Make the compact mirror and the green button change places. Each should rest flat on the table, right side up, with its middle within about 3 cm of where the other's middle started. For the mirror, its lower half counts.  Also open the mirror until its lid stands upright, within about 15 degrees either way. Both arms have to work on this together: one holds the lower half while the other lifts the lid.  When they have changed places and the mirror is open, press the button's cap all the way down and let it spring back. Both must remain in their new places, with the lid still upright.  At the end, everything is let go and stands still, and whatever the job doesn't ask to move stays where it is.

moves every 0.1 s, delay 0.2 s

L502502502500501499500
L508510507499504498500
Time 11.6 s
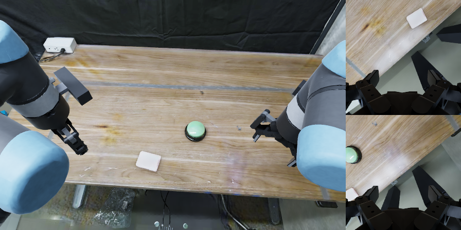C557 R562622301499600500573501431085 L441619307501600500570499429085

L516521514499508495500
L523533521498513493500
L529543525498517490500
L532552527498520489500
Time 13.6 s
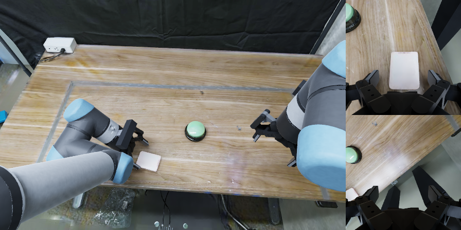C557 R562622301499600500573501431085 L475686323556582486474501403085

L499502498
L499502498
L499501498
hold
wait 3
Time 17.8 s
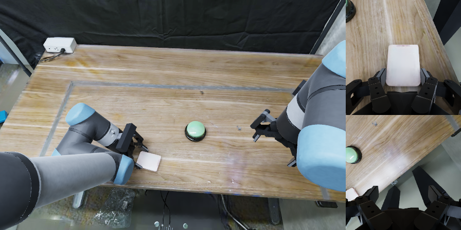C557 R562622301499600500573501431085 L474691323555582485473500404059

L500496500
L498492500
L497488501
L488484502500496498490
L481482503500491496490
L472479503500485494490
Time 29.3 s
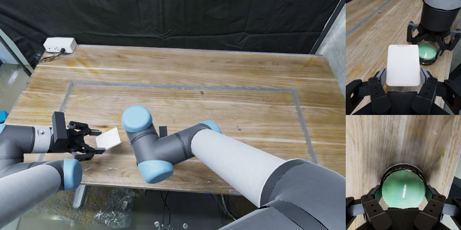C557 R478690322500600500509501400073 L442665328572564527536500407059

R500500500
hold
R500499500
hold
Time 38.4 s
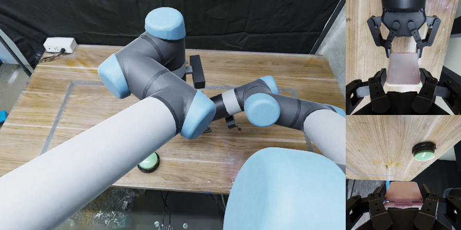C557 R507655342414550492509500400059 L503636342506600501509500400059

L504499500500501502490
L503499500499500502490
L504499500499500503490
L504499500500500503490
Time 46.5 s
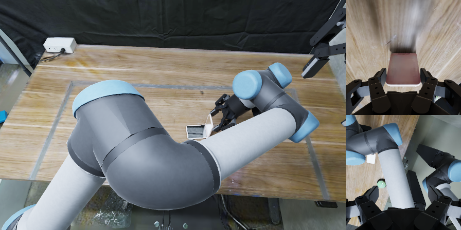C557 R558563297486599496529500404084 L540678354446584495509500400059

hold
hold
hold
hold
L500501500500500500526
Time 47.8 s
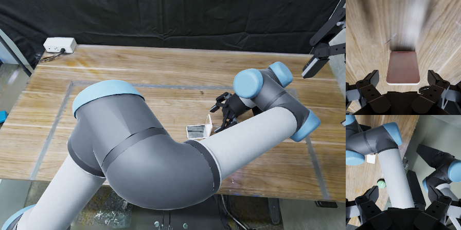C557 R558563297486599496529500404084 L539675354445584495509500400085

L501474501
L501483501
L501489501
L501494501
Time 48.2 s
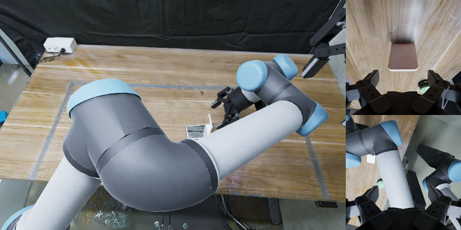C557 R558563297486599496529500404084 L539668354445583495509499400085

L501494501
L501496501
L500498500
hold
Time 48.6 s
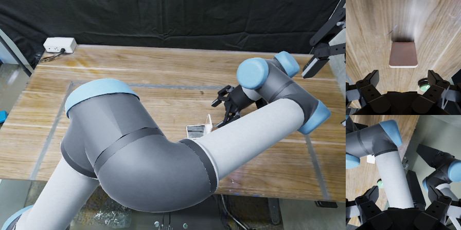C557 R558563297486599496529500404084 L540667354446584495509500400085

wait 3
L498500499
L490501496
L479502491
L467504485500500499500
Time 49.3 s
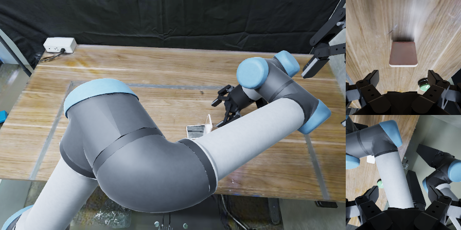C557 R558563297486599496529500404084 L539667354446584495509500400085

L457505480
L448508474500500498500
L441510469
L435512464500500498500
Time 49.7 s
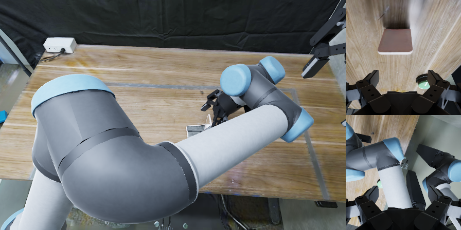C557 R558563297486599496529500404084 L524668348447585495508500400085

L432514461
L431516459500500498500
L434517460
L439516462
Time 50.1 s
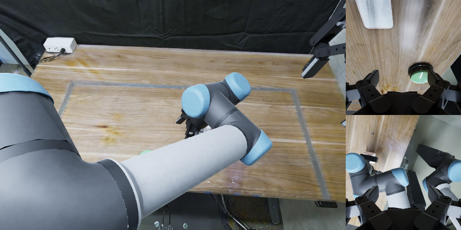C557 R558563297486599496529500404084 L500673335449586495508500400085

L448515466500499499500
L460512473
L475508483
L489504492
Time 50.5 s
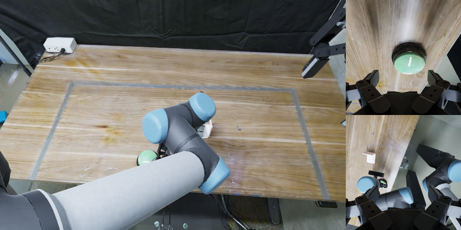C557 R558563297486599496529500404084 L480678323450587495509500400085

L496502498
hold
hold
hold
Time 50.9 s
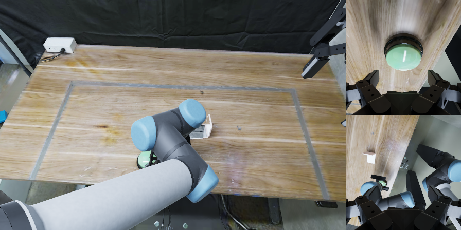C557 R558563297486599496529500404084 L477679321450587495509500400085

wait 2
L500501500500500500460
L500502500500500500460
L500503500500500500460
L500504499500500500460
L500503500500500500460
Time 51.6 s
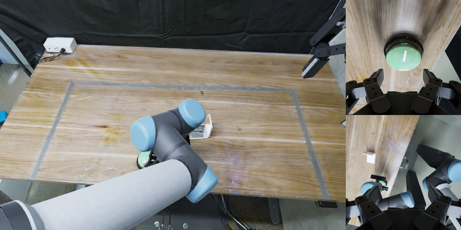C557 R558563297486599496529500404084 L477680321450587495509500400054

L500503500500500500464
L500503500500500501475
L500503500500500501491
L500503500
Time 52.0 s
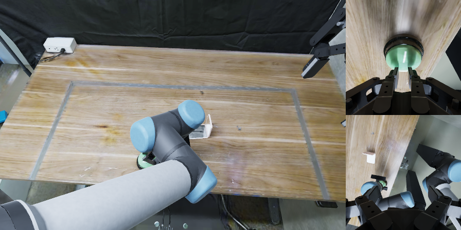C557 R558563297486599496529500404084 L477680321451587495509500400013

L501504500
L501503500
L501503499
L500503499
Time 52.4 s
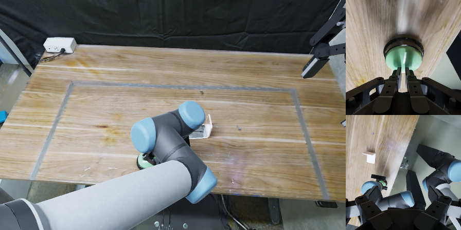C557 R558563297486599496529500404084 L477681322450586496509500400009

L501503500
L500503500
L501503500
L500503500
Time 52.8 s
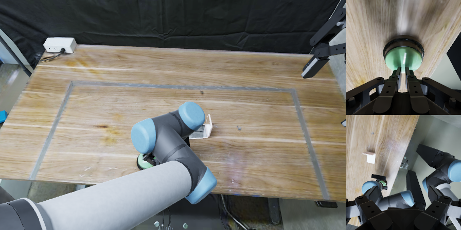C557 R558563297486599496529500404084 L477682321450586496509500400009

L501502500
L501502500
L501502500
L500502500
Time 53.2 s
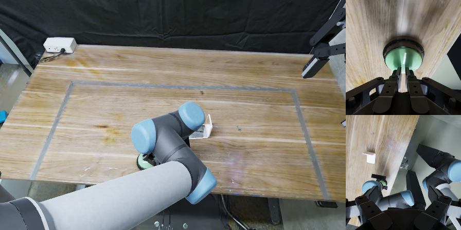C557 R558563297486599496529500404084 L477682321450586496509500400009

L500502500
hold
L500500500
hold
L500499500
L501498500
hold
L501492500
L501486500
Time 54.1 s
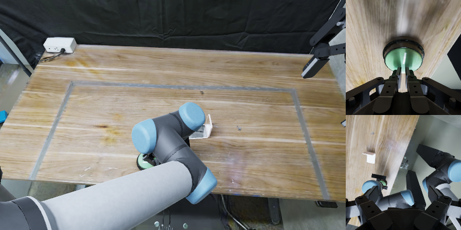C557 R558563297486599496529500404084 L477682321450586495509500400009

L497474499501500495540
L493467499502500490540
L486461497502500483540
L482462497502500481540
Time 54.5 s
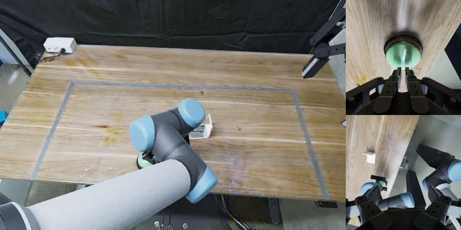C557 R558563297486599496529500404084 L476675321454589496509500400021

L481465496503500479540
L482467496503500479539
L486474496503500481526
L489480497502500484513
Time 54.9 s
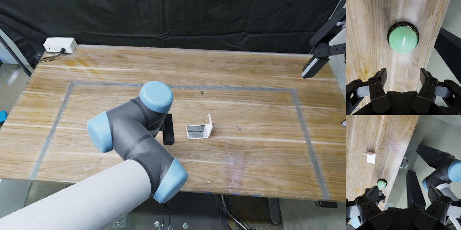C557 R558563297486599496529500404084 L470663320477597498509500400072

L495490499501500491500
L498495500500500496500
hold
hold
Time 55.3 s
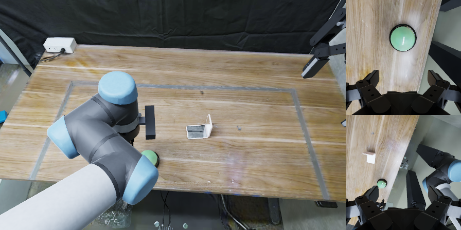C557 R558563297486599496529500404084 L467658320491600499509500400085

hold
hold
hold
hold
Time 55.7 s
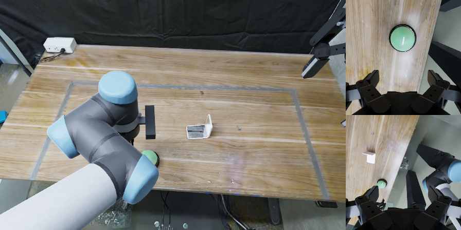C557 R558563297486599496529500404084 L467658320491600499509500400085

hold
hold
hold
hold
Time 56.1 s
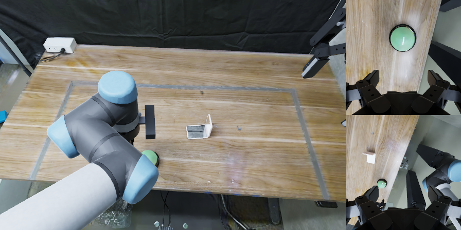C557 R558563297486599496529500404084 L467658320491600499509500400085

hold
hold
hold
hold
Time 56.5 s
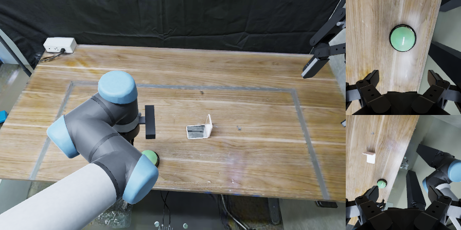C557 R558563297486599496529500404084 L467658320491600499509500400085

done
